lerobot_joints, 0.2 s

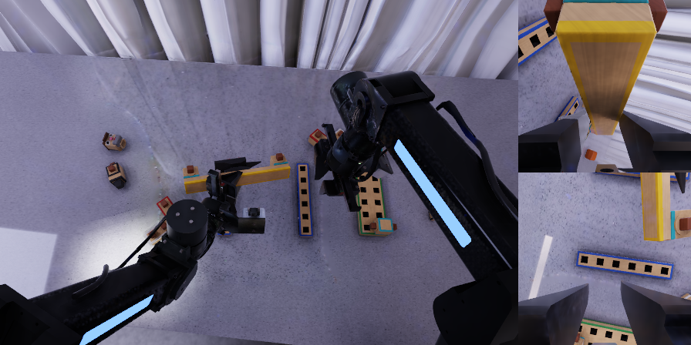R joints 14 120 108 -79 -14 96, 376 -112 171, -9 24 -97, 99 14 -5, 31. L joints -27 102 33 49 0 82, 396 56 140, 84 -41 -36, 38 -5 93, 31. Camera 150 -6 709, 42 3 -91, 2 -100 -2
{"right_j1.pos": 13.9, "right_j2.pos": 120.0, "right_j3.pos": 107.5, "right_j4.pos": -79.0, "right_j5.pos": -13.6, "right_j6.pos": 96.2, "right_grip.pos": 37, "left_j1.pos": -27.2, "left_j2.pos": 102.1, "left_j3.pos": 32.5, "left_j4.pos": 48.6, "left_j5.pos": -0.1, "left_j6.pos": 82.2, "left_grip.pos": 37}

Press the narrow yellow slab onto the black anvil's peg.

{"right_j1.pos": 17.9, "right_j2.pos": 124.9, "right_j3.pos": 113.7, "right_j4.pos": -80.8, "right_j5.pos": -12.5, "right_j6.pos": 99.9, "right_grip.pos": 35, "left_j1.pos": -30.7, "left_j2.pos": 107.3, "left_j3.pos": 30.7, "left_j4.pos": 60.0, "left_j5.pos": -3.0, "left_j6.pos": 87.1, "left_grip.pos": 21}
